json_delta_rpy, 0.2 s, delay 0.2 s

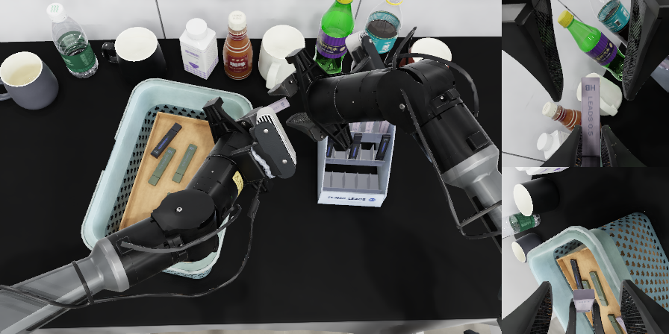R 346 -75 273, 41 51 -75, -60 -47 -65, 45. L 332 -34 261, 82 -40 -40, -57 -46 -68, 12. Camera -5 4 856, 40 -3 -91, -6 -100 1

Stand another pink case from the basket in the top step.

{"right": {"position": {"x": -0.2, "y": 0.5, "z": -0.9}, "rotation": {"roll": 0.0, "pitch": 0.2, "yaw": -0.1}}, "left": {"grip": 0.08}}
